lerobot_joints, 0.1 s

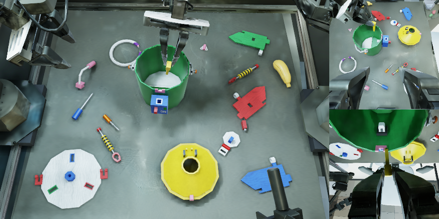R joints -24 25 -21 34 90 70, 66 9 201, -55 15 -82, -10 -99 -11, 10. L joints 5 -45 32 -4 64 5, 14 218 306, 0 -63 -77, -100 -1 0, 57. Camera -374 3 836, 44 2 -90, 3 -100 -1
{"right_j1.pos": -23.6, "right_j2.pos": 25.0, "right_j3.pos": -20.6, "right_j4.pos": 34.0, "right_j5.pos": 89.5, "right_j6.pos": 69.9, "right_grip.pos": 17, "left_j1.pos": 5.4, "left_j2.pos": -45.5, "left_j3.pos": 32.2, "left_j4.pos": -3.6, "left_j5.pos": 63.6, "left_j6.pos": 4.8, "left_grip.pos": 90}

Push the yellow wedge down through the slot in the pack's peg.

{"right_j1.pos": -23.4, "right_j2.pos": 34.3, "right_j3.pos": -31.1, "right_j4.pos": 39.4, "right_j5.pos": 97.3, "right_j6.pos": 73.1, "right_grip.pos": 0, "left_j1.pos": 5.4, "left_j2.pos": -45.5, "left_j3.pos": 32.2, "left_j4.pos": -3.6, "left_j5.pos": 63.6, "left_j6.pos": 4.8, "left_grip.pos": 92}
